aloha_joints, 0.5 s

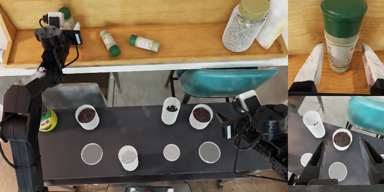R joints 22 75 -49 11 1 1, 278 -213 136, 75 32 -58, 39 -92 0, 51. L joints -3 134 -89 -30 4 -2, 613 297 125, 98 -1 -19, -1 -100 0, 52. Camera 6 15 776, 45 1 -89, 2 -100 -1
[-0.060, 2.332, -1.550, -0.517, 0.061, -0.032, 0.52, 0.384, 1.305, -0.856, 0.200, 0.017, 0.010, 0.51]

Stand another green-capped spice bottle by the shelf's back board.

[-0.062, 2.205, -1.330, -0.602, 0.063, -0.032, 0.52, 0.373, 1.522, -1.043, 0.160, 0.138, -0.041, 0.67]
